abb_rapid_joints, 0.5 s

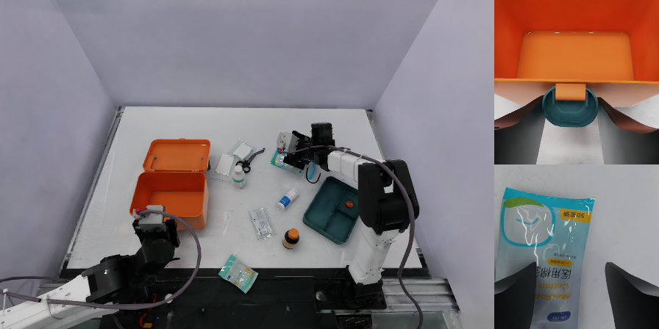R joints 9 112 68 0 -25 -62, 490 -192 53, 59 50 -63, 80 -31 51, 63. L joints -63 21 15 -32 -57 -34, 185 233 107, 94 1 -33, 1 -100 0, 49. Camera -96 9 839, 56 -2 -83, -2 -100 2
T_ROB_R: MoveAbsJ [8.9,112.3,68.3,0.2,-24.5,-62.3], vmax, fine, tool0;
T_ROB_R: g_MoveTo 63.3;
T_ROB_L: MoveAbsJ [-62.8,21.3,14.8,-31.8,-57.1,-33.9], vmax, fine, tool0;
T_ROB_L: g_MoveTo 49.0;

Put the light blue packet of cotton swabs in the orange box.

T_ROB_R: MoveAbsJ [9.1,114.5,66.6,0.8,-22.3,-64.2], vmax, fine, tool0;
T_ROB_R: g_MoveTo 64.3;
T_ROB_L: MoveAbsJ [-62.2,21.5,15.1,-32.3,-55.7,-33.2], vmax, fine, tool0;
T_ROB_L: g_MoveTo 5.2;
